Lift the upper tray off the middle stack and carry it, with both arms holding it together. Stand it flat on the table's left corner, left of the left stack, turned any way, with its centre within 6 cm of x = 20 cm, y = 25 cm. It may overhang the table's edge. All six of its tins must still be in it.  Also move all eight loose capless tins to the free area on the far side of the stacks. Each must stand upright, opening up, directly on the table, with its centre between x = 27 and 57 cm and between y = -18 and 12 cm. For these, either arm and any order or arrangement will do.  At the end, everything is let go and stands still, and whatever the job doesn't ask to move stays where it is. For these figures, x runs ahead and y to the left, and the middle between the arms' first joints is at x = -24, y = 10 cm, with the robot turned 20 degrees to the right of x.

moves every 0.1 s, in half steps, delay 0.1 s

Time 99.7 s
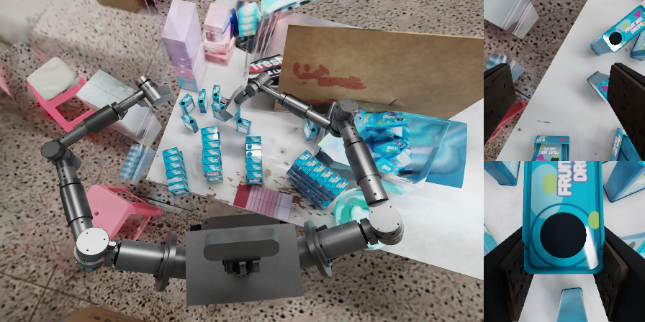C572 R475803409457589515545506589031e582715349 L406780407492596526596501527061e351704322

R481554506508486503500e465520485
R487542507508490501500e473516488
R492530505506492501500e481512490
R494516501e488508495
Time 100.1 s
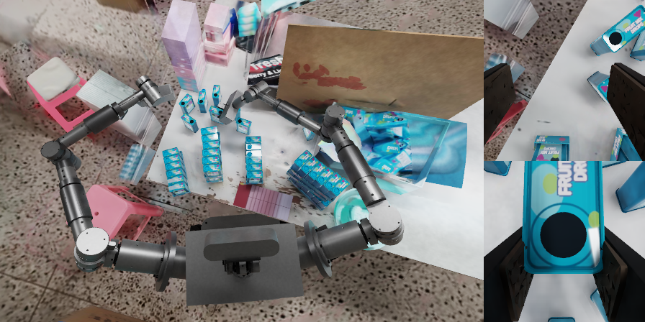C572 R472814411454588516535501594031e575719346 L406780407492596526596501527061e351704322

R498506500e496502498
hold
hold
hold
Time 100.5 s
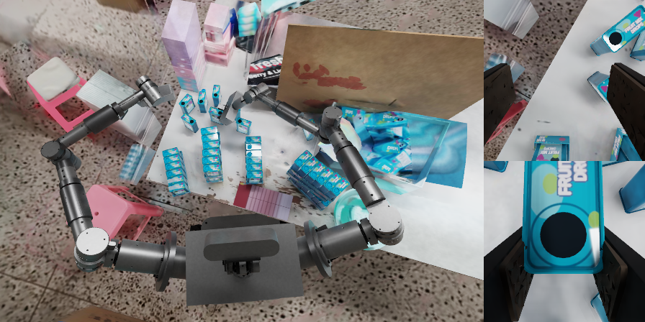C572 R471816411454587516535501594031e574719346 L406780407492596526596501527061e351704322

hold
R500506500
R500512498
R500508498502500500516
R500502500502500500516
R502500500500500500505
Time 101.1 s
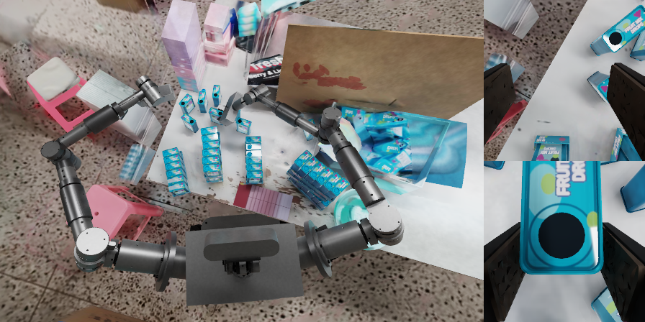C572 R471817411454587517534500594044e574720345 L406780407492596526596501527061e351704322

hold
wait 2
R500474500
R502448502
R512426499500500500531
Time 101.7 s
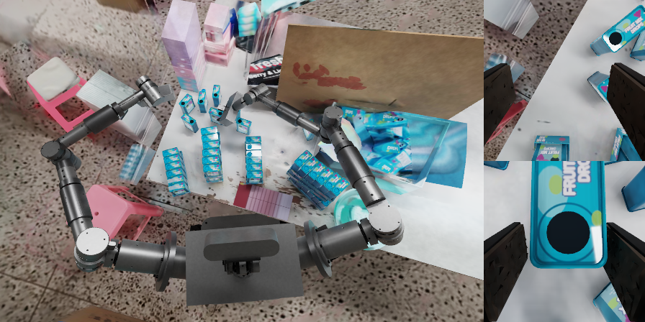C572 R472814410454587516534500594047e576718347 L406780407492596526596501527061e351704322

R521414492500500500531
R533414487500498500514
R542418481
R527454490
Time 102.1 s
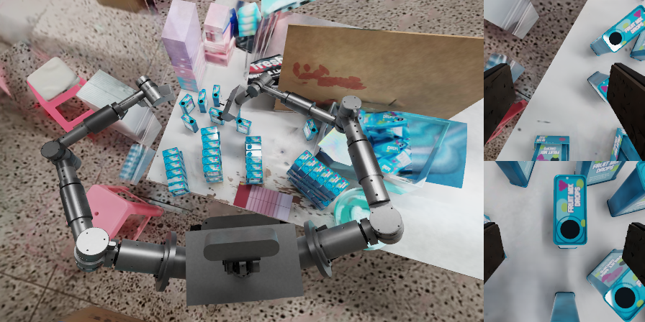C572 R476797407454587516534501594078e587708351 L406780407492596526596501527061e351704322

R508486501
hold
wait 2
R540512497503490488500e514490503
R646544488512470457500e550464506
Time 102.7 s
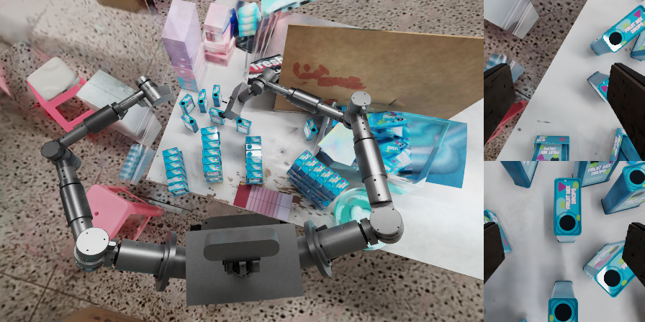C572 R479793406455588515532500595078e593703353 L406780407492596526596501527061e351704322

R775568477514450425500e590436506
R872558465508438404500e615416498
R738526482503466442500e571446496
R737504472495472443500e567448488
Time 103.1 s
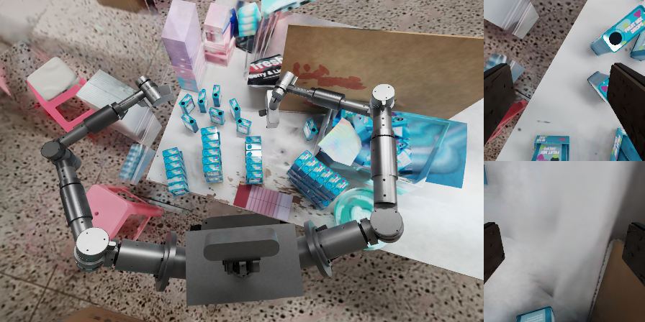C572 R536805401500599514493486599078e610691353 L406780407492596526596501527061e351704322

R800490447488462429500e582438481
R734484460488478447500e566452481
R590488483496494480500e525480492
R514496497
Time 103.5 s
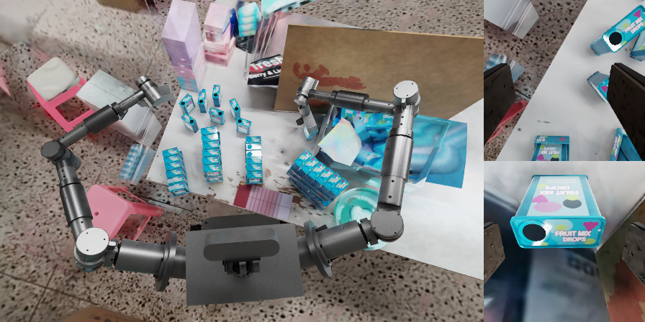C572 R583804393536593511471500596078e622682350 L406780407492596526596501527061e351704322

hold
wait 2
R502502500
R504506502
R506506502
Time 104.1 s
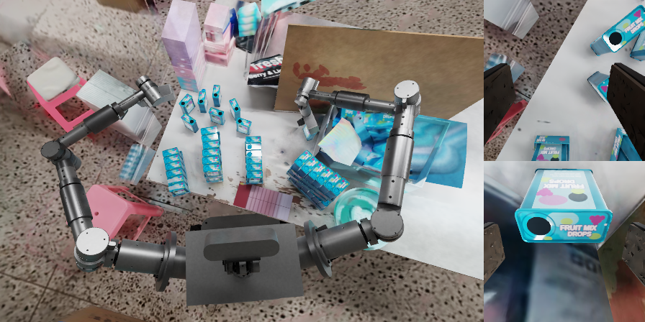C572 R584804393536593511470500595078e623681350 L406780407492596526596501527061e351704322

R506504501
R504504500
R504504502
R504504502500502500500
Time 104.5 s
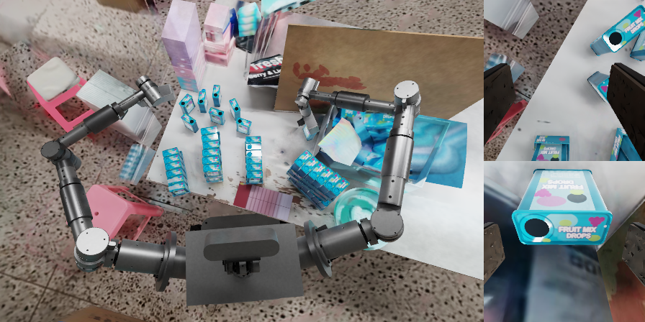C572 R584804393536593511470500595078e623682350 L406780407492596526596501527061e351704322

R502504500
R502504500
R504504500
R504504500
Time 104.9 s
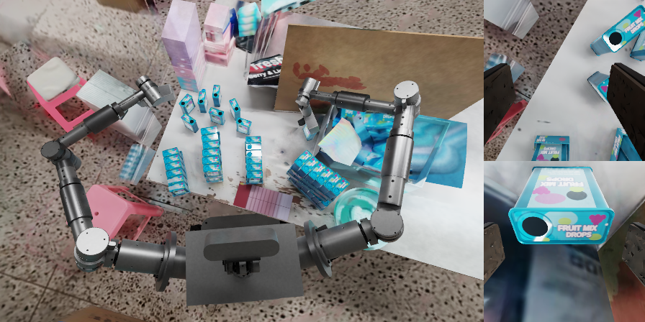C572 R585805393536593511471500596078e623682350 L406780407492596526596501527061e351704322

R504504500
R502502502
R504502502
R504504500500502500500
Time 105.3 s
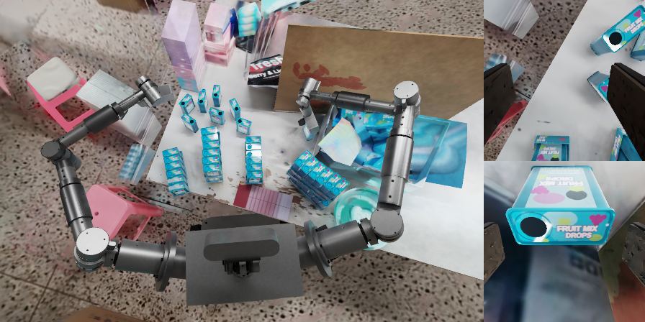C572 R585806394536593511471500596078e623682350 L406780407492596526596501527061e351704322

R502504500
hold
hold
hold
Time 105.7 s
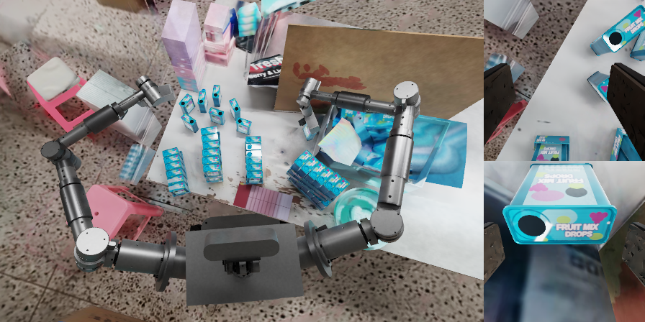C572 R586806394536593511472500596078e623683350 L406780407492596526596501527061e351704322

hold
R502502500
R502504498
R504502498
R504504498
R502504498
R502504498
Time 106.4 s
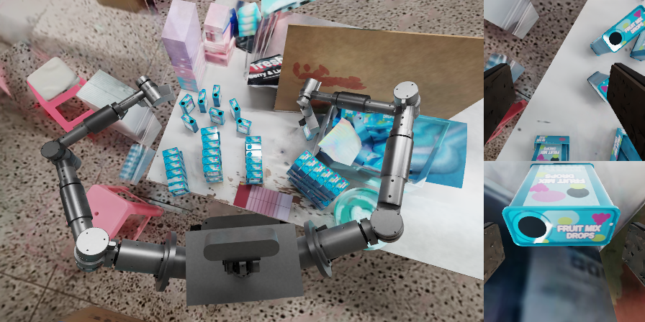C572 R586807394536593511472500596078e623683350 L406780407492596526596501527061e351704322

R502504500
R502506500
R502504500
R500504500
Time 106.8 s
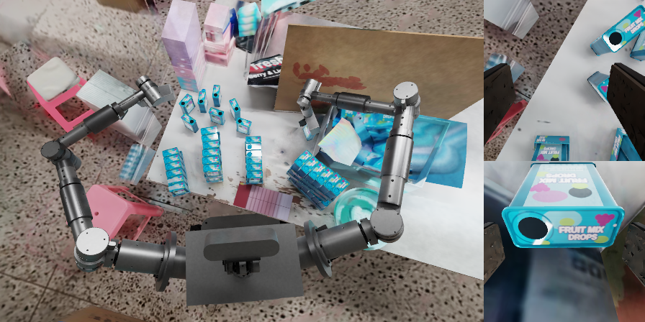C572 R587808394536593511472500596078e624683350 L406780407492596526596501527061e351704322

R500506500
R500506500
R500506500
R500504500
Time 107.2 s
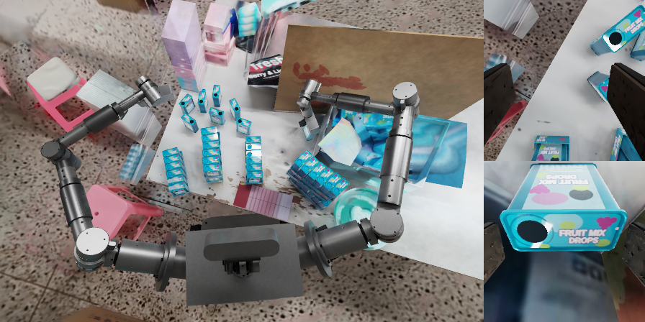C572 R587809394536593511472500596078e623684350 L406780407492596526596501527061e351704322

R500504500
R500506500
R500506500
R500504500
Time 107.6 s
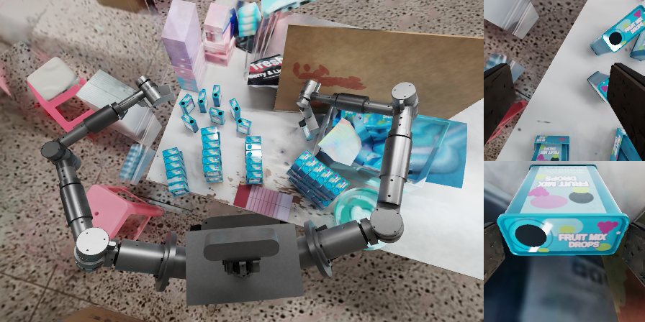C572 R587810394536593511472500596078e623685350 L406780407492596526596501527061e351704322

hold
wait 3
R500512500
R502524500
R500528498
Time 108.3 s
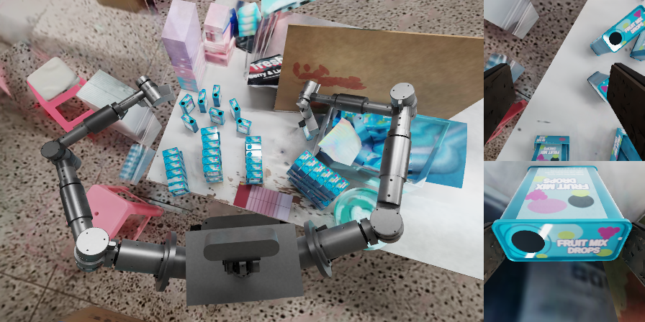C572 R587812394536593511472500596078e623686350 L406780407492596526596501527061e351704322

R500528498
R500518498
R500506500500500500485
R500500500500500500485
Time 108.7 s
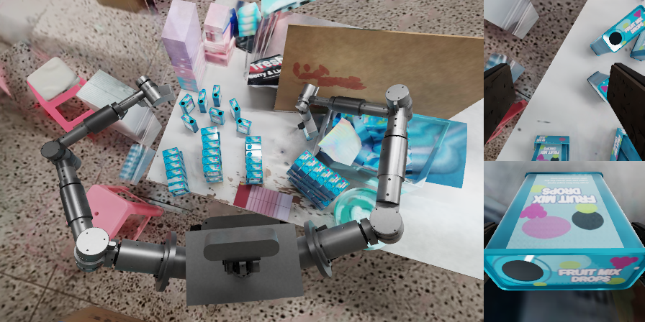C572 R587816393536593511472500596074e622689351 L406780407492596526596501527061e351704322

R500500500500500500494
R500500500500500500494
R500502500500500500494
R498482498500500500504
R496460496
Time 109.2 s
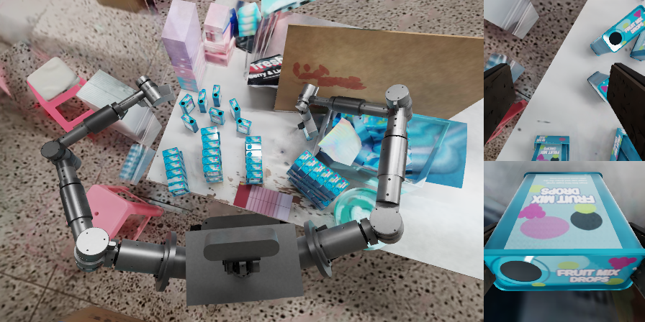C572 R587816393536593511472500596070e622688351 L406780407492596526596501527061e351704322

R483434487500508500500
R470414477500514500500
R461412469500522502500
R457416464500528500500
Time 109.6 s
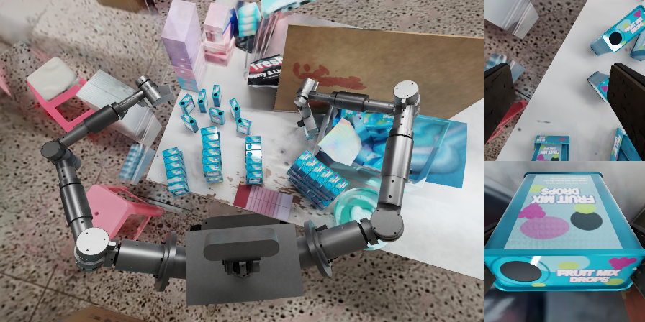C572 R583802389537593507480500598070e622681350 L406780407492596526596501527061e351704322

R451420460500528500500
R447422457500528500500
R448426455500530500500
R446428455500530500500
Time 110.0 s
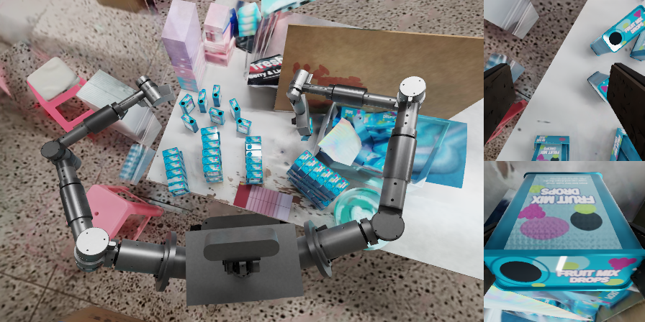C572 R573785380538593499503500600070e619673350 L406780407492596526596501527061e351704322

R442430453500528500500
R440432451500528502500
R440432451500530502500
R440434451500530500500
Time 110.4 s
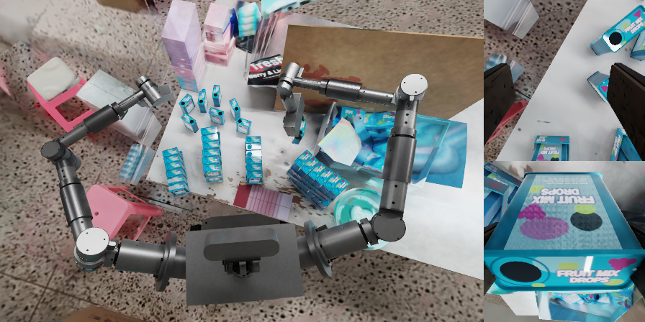C572 R561770370536593490526500596070e614668350 L406780407492596526596501527061e351704322

R440436449500528500500
R438434449500528500500
R438436449500528500500
R438438447500530500500
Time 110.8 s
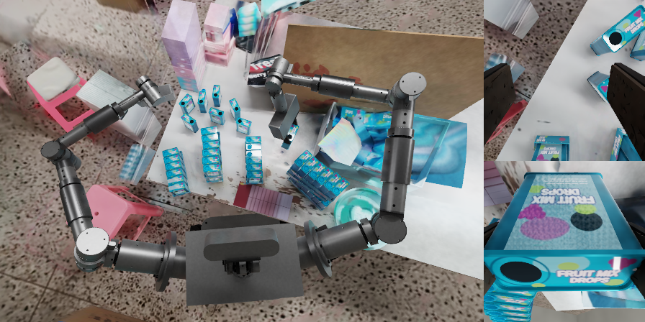C572 R548756358533593482547500588070e608664349 L406780407492596526596501527061e351704322

R464466471500516500500
R491492493
hold
hold
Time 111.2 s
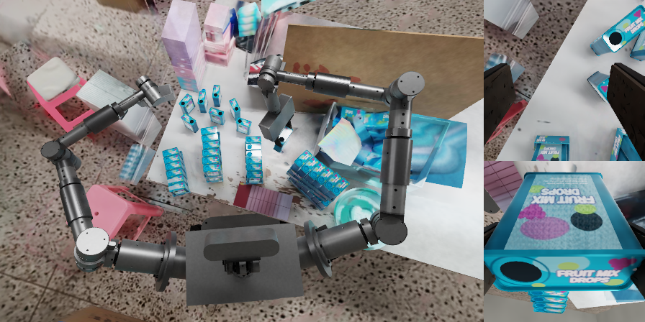C572 R541749353531593479556500583070e604662349 L406780407492596526596501527061e351704322

hold
R496502504500502502500e500504502
R481510510502510504500e496510504
R464520519506520504500e485520507
R446528526509528507500e479532510
R431536534509536511500e475542512
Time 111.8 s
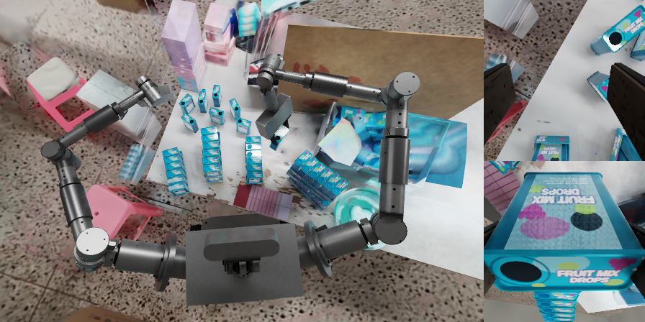C572 R536752356526594479565499576070e602665350 L406780407492596526596501527061e351704322

R420544539509544513500e471550514
R412550545509552513500e467558511
R406558548507558513500e463566511
R405564550505564512500e461570509
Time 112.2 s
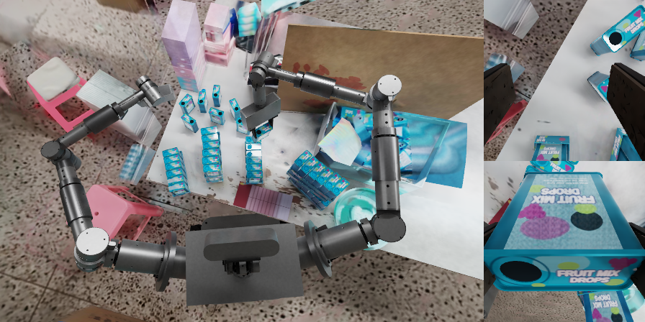C572 R518762365510597480588501547070e596676353 L406780407492596526596501527061e351704322

R405568550501568514500e461574505
R411572553497572514500e462578501
R422576550493574509500e462580495
R430582544491574507500e463580491
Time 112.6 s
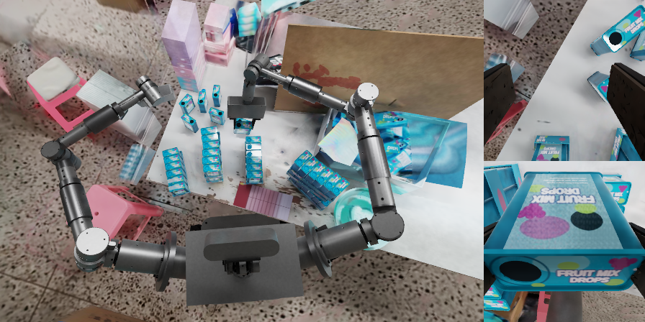C572 R498776377489597480599510495070e588692353 L406780407492596526596501527061e351704322

R440586543489574507500e467576487
R451588536485570507500e469574483
R461588529484566503500e469570481
R474586522484562501500e474562480
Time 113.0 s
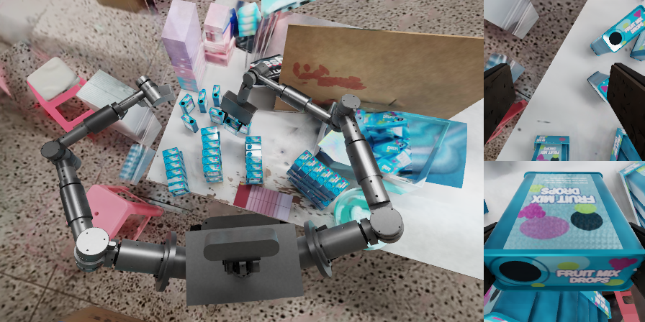C572 R486794387474595482581511442070e580708350 L406780407492596526596501527061e351704322

R483582517486556501500e482554480
R487572509486546499500e484546481
R492560503488538499500e483538483
R498546502492528499500e493526489
